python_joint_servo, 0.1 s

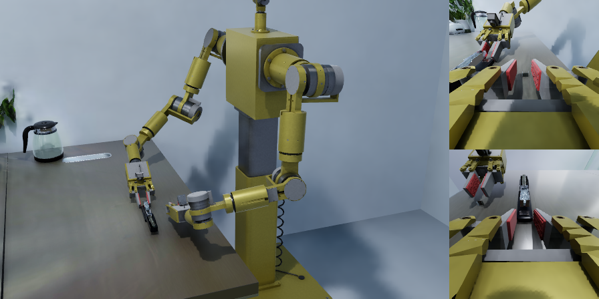R joints -66 91 -134 42 -79 48 -108, 477 33 17, 6 91 -40, 100 -6 0, 28. L joints -95 -84 101 -78 -83 79 96, 380 122 32, -1 -96 -27, -100 0 0, 25. Torso joints 233. Base. Camera 812 1783 872, -33 -88 -34, -94 35 0
right.servo_j([-1.160, 1.582, -2.341, 0.737, -1.380, 0.836, -1.887])
right.gripper.move(0.028)
left.servo_j([-1.650, -1.465, 1.763, -1.364, -1.442, 1.377, 1.670])
left.gripper.move(0.025)
torso.move(0.233)
base.move(0.000, 0.000, 0.000)

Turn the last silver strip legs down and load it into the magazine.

right.gripper.move(0.017)
left.servo_j([-1.650, -1.468, 1.763, -1.358, -1.442, 1.374, 1.674])
left.gripper.move(0.026)
